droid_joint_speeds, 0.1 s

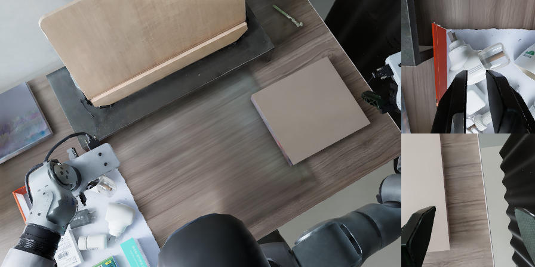R joints -9 -67 -26 39 18 41 59, 199 -477 85, 53 -5 -85, -11 -99 -1, 75. L joints -90 66 -81 -1 -29 39 -56, 311 141 90, 10 -24 -96, -100 -4 -9, 16. Camera 90 13 975, 22 -11 -97, -46 -89 0

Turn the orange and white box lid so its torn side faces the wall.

[0.00, 0.00, 0.00, 0.00, 0.00, 0.00, 0.00, 0.08, 0.00, 0.02, -0.08, 0.27, 0.18, -0.30, -0.15, 0.79]
